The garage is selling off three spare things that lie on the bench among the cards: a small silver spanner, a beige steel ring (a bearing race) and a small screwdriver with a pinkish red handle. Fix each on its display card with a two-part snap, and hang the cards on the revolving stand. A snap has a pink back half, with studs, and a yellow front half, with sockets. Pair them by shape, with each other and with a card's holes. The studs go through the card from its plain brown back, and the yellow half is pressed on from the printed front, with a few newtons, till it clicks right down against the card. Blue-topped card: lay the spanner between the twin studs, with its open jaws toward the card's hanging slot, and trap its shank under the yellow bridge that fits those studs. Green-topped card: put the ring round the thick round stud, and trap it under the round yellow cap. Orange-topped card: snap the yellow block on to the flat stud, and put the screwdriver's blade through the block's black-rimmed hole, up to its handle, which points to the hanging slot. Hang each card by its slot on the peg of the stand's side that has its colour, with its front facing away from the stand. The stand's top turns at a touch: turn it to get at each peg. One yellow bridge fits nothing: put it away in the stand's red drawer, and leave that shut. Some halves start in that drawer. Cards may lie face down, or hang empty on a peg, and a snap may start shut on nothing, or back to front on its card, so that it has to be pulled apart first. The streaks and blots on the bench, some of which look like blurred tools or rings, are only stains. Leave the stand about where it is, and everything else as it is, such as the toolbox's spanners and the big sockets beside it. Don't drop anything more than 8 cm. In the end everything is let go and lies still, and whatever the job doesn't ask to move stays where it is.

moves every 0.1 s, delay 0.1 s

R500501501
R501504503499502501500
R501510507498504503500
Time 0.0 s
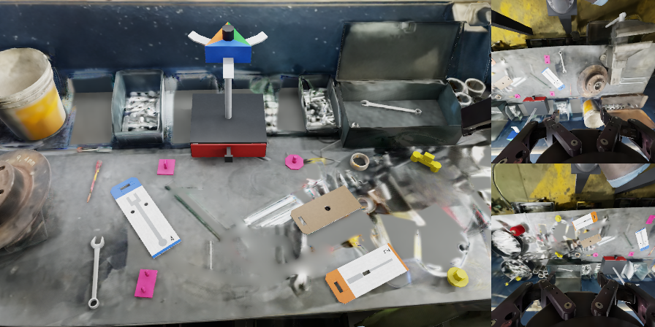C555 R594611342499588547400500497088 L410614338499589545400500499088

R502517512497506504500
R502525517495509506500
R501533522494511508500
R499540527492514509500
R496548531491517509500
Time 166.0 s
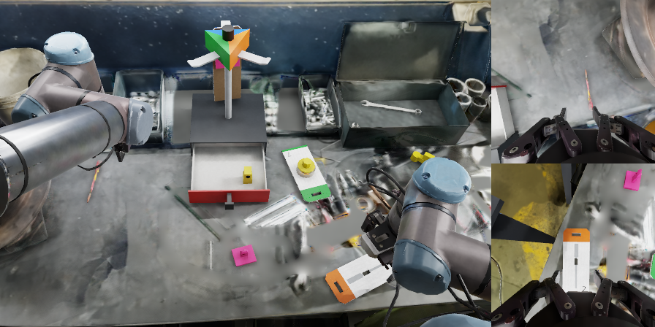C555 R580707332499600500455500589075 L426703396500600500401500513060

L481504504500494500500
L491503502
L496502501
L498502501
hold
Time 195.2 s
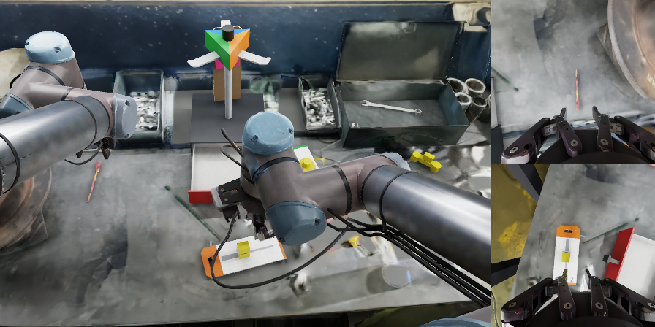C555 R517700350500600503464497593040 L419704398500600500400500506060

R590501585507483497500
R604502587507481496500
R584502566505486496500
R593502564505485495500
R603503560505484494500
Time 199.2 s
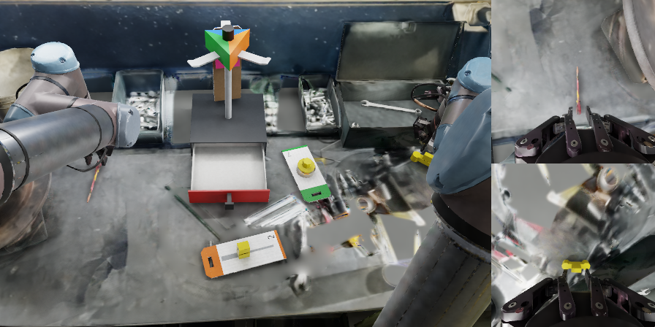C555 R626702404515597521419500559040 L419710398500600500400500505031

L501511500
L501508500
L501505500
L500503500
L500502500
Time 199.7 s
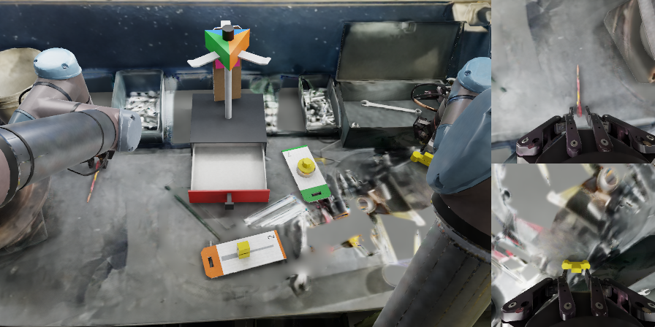C555 R626702404515597521419500559040 L419713398500600500400500505028

L500501500499500500473
L500501500499500500473
L500501500500500500473
hold
L501500500500500500486
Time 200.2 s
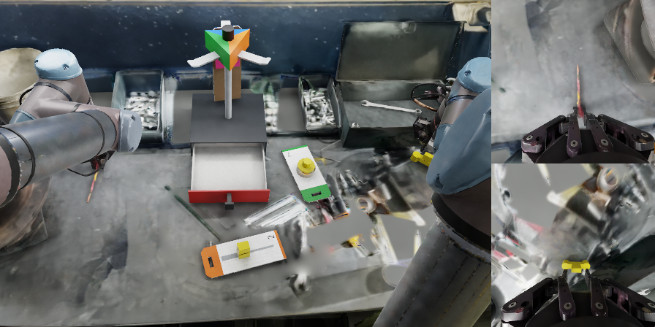C555 R626702404515597521419500559040 L419714398500600500400500505012

L500500500500500500490
L500496500500500500490
L500493500500500500490
L500488499
L501482500500499500490
L502478498500495500490
L504477497500491500490
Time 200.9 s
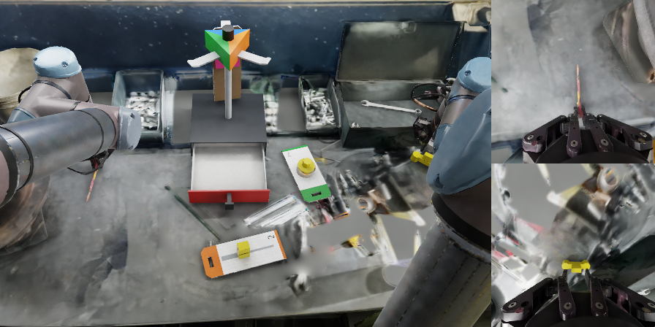C555 R626702404515597521419500559040 L419712398500600499400500505010

L506477494501486499490
L507478492501482499490
L508478491501479499490
L508479489500478500490
L509479489500477500490
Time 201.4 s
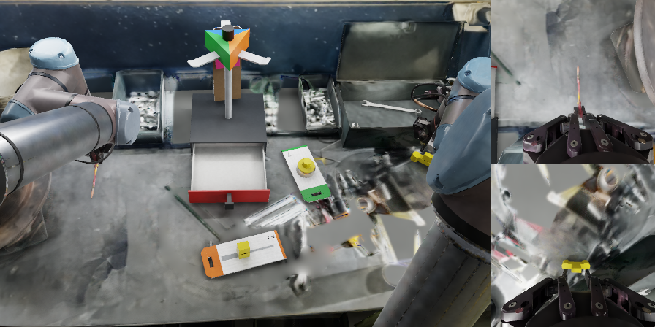C555 R626702404515597521419500559040 L420706396500600500400500490010

L509479489500477500490
L508482490500480500490
L506484491500483500490
L504489494500488500490
L503492496500492500490
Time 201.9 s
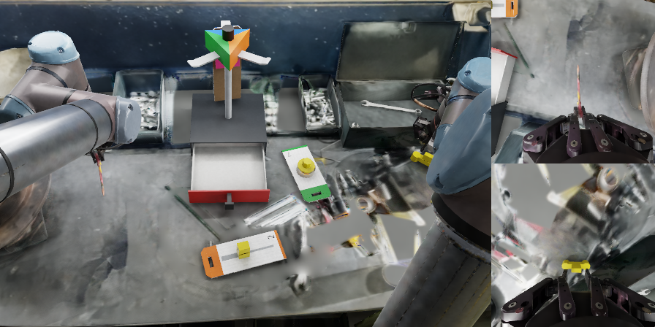C555 R626702404515597521419500559040 L423700393500600500405500469010

L502495497500496500490
L501497498
L501498499
hold
hold
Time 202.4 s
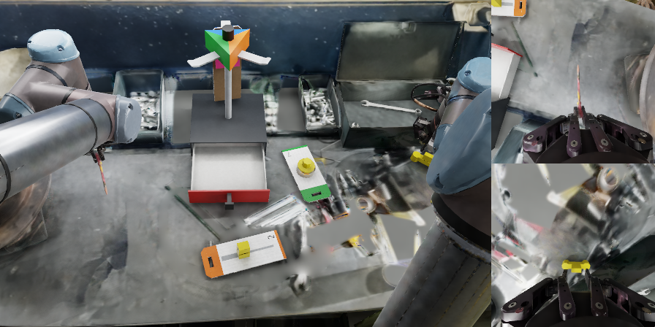C555 R626702404515597521419500559040 L423699393500600500407500464010

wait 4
L500500499500499500490
L503500498501498500490
L508500496501496500490
L513500493501493499490
L519500490501490499490
L525500486500487499490
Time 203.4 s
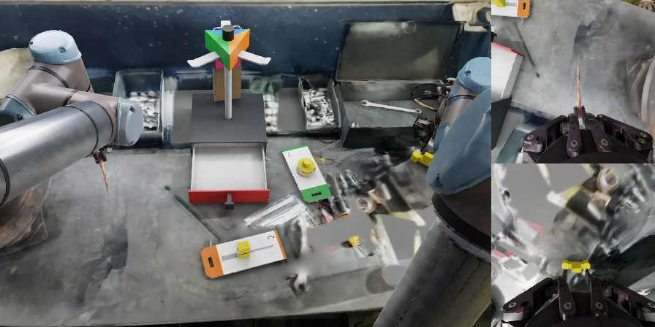C555 R626702404515597521419500559040 L425699392500600500408501461010

L530500482500485500490
L534501479500482500490
L538501475500480500490
L541501472501477500490
L543501468501475499490
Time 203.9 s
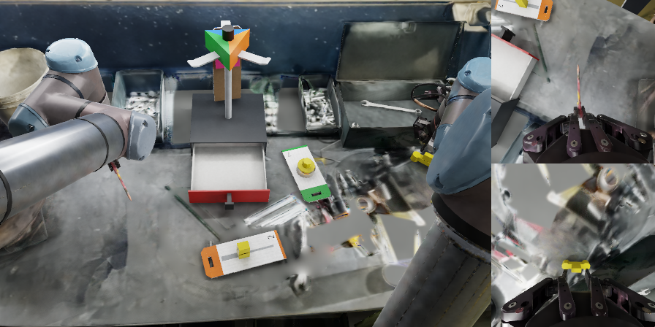C555 R626702404515597521419500559040 L434699386501600500415501447010

L545501465501473499490
L545502462500472499490
L546503459500471499490
L545503457500470499490
L544504454500469499490
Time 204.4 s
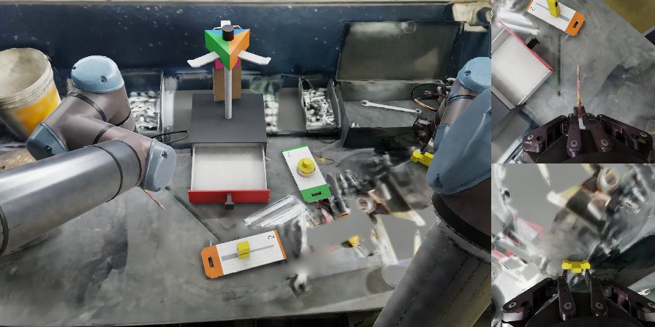C555 R626702404515597521419500559040 L448699376501600501434502425010

L543504452500469499490
L541504451500468499490
L538505450500468499490
L536505450500468499490
L533506450500469499490
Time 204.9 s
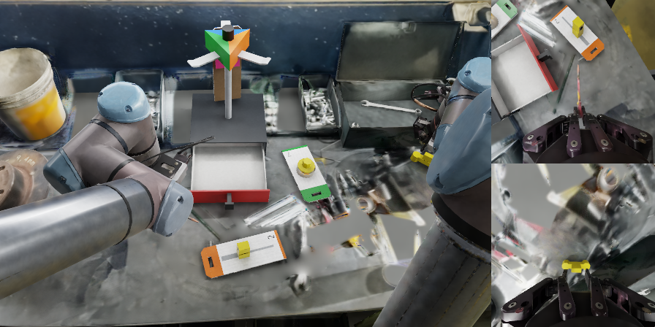C555 R626702404515597521419500559040 L461701362502600501461502408010

L530506450499469498490
L526506451499470498490
L523506453499471498490
L521506455499473499490
L518506458499474499490
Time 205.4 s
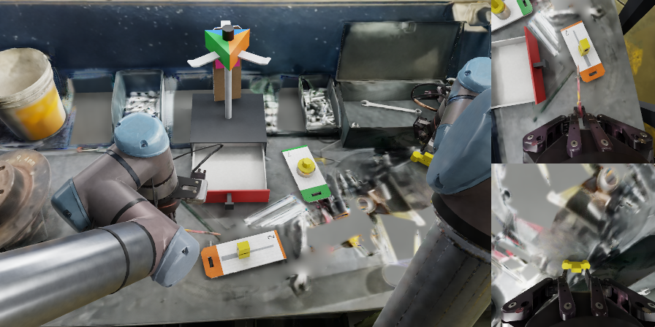C555 R626702404515597521419500559040 L470702347503600501492502400010

L516506461499476499490
L513506464499478499490
L511505468499480499490
L509505472500483499490
L507504477500486499490
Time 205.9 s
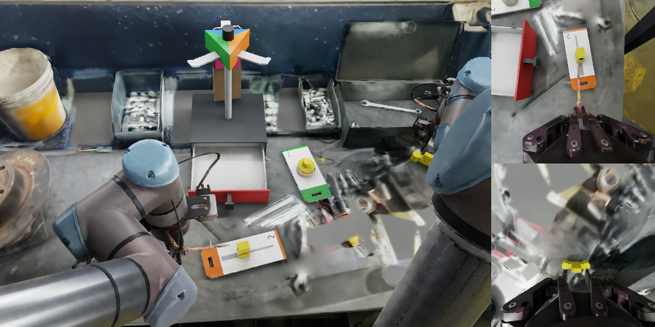C555 R626702404515597521419500559040 L475704336503600501517500401010

L505503482500489499490
L504502487500492500490
L502501492500495500490
L501501496500497500490
hold
